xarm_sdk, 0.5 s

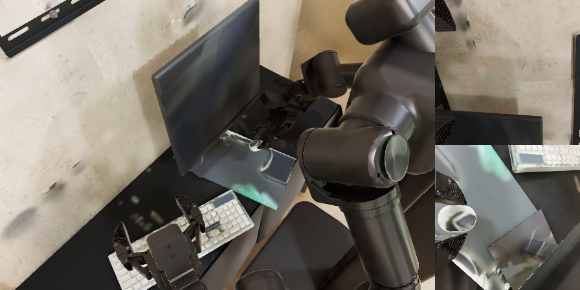R 321 -58 80, 29 50 -81, 85 -53 -2, 38. L 265 441 452, 89 -36 -27, -38 -93 0, 105. Camera -27 570 1062, 38 -44 -82, -77 -63 -2
right.set_servo_cartesian([321.1, -58.5, 79.9, -178.6, -35.4, 57.4])
right.set_gripper_position(307)
left.set_servo_cartesian([264.6, 441.3, 451.7, -179.8, -74.2, -22.5])
left.set_gripper_position(850)

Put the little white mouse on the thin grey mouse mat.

right.set_servo_cartesian([317.3, -2.4, 34.4, -180.0, -36.0, 67.1])
right.set_gripper_position(0)
